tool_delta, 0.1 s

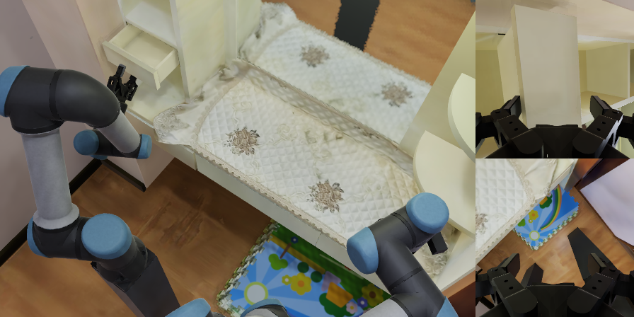R 347 1112 352, -3 100 0, 22 1 -98, 85. L -347 1195 1000, 39 -54 75, -25 -84 -48, 85. Camera 1422, 0 87 49, 100 0 0

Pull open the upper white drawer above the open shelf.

L502503494500500500499
